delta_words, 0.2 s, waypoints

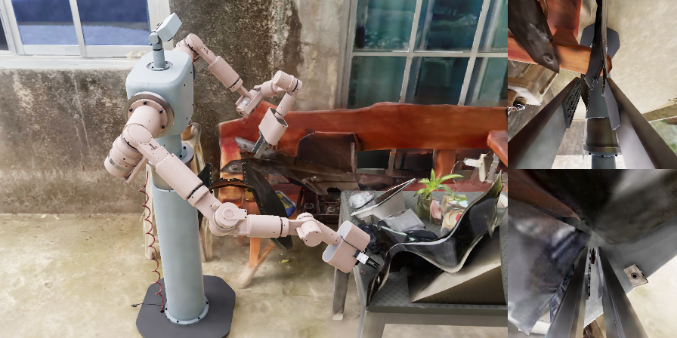R 408 1253 1256, 76 64 7, -54 69 -47, 5. L 11 1151 1801, -48 87 -13, 25 0 -97, 30. Camera 1283, 0 56 83, 100 0 0

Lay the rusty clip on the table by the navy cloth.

R down 2 tipaway 0 close 2 L left 2 down 1 near 2 tipaway 0 open 1
